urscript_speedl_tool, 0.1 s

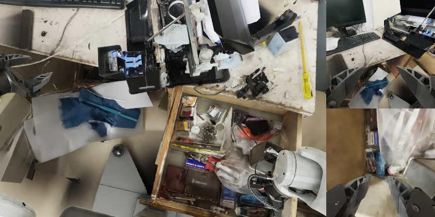R 316 839 2, 2 98 -19, 22 18 96, 41. L -352 669 344, 49 58 65, 80 0 -59, 79. Camera 786, 0 95 31, 100 0 0

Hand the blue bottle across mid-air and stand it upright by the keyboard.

speedl(in_tool([-0.001, 0.016, 0.067, -0.03, -0.01, -0.01]), a=5) # right
rq_move(122) # right
speedl(in_tool([0.000, 0.000, 0.000, 0.00, 0.00, 0.00]), a=5) # left
rq_move(0) # left
